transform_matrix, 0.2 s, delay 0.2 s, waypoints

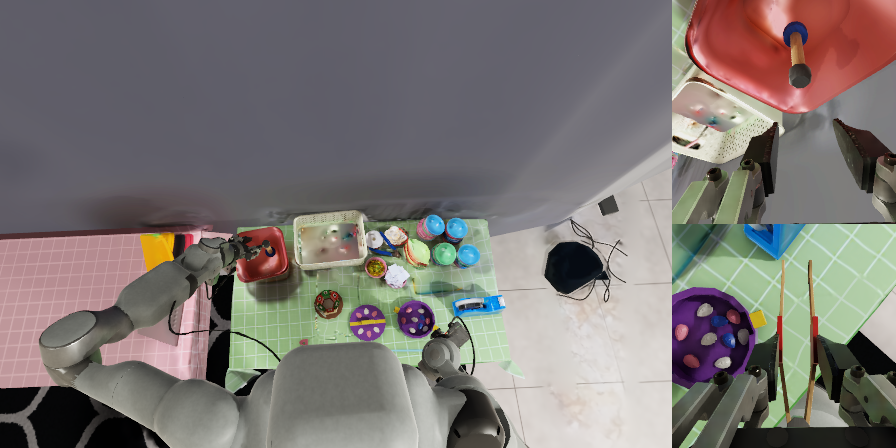R 177 -349 122, 18 -29 -94, -76 -65 6, 30. L 508 259 205, 46 -32 -83, 57 82 0, 41. Camera 69 -4 1486, 36 0 -93, -4 -100 -1
right matrix: 0.630 -0.755 0.182 0.177 -0.699 -0.653 -0.292 -0.349 0.339 0.057 -0.939 0.122; gripper: 0.030
left matrix: -0.681 0.571 0.459 0.508 0.472 0.821 -0.323 0.259 -0.561 -0.003 -0.828 0.205; gripper: 0.041

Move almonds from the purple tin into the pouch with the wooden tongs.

right matrix: 0.749 -0.658 0.069 0.196 -0.653 -0.752 -0.089 -0.316 0.110 0.021 -0.994 0.156; gripper: 0.028
left matrix: -0.684 0.573 0.451 0.509 0.477 0.819 -0.318 0.260 -0.552 -0.002 -0.834 0.205; gripper: 0.042
